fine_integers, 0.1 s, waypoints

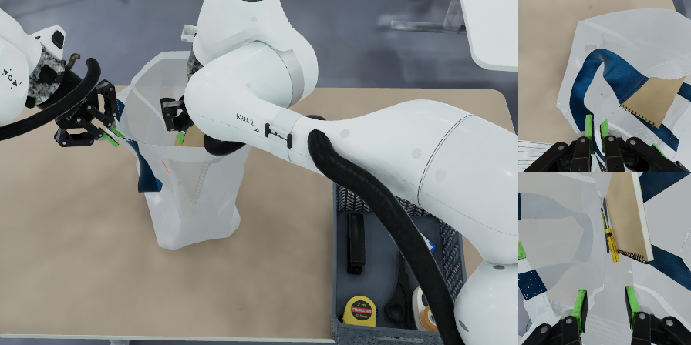R 520 85 250, 9 28 -96, 22 -94 -26, 41. L 535 230 228, 9 -43 -90, 66 -65 38, 7. Camera -97 -26 1045, 56 0 -83, 0 -100 0
52050,8490,24967,-28449,-2989,-1736,4136,53539,23043,22777,25060,9754,-972,722

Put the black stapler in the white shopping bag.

50945,4885,28902,-28422,-3087,-1568,4757,53533,23041,22795,25054,9751,-946,0
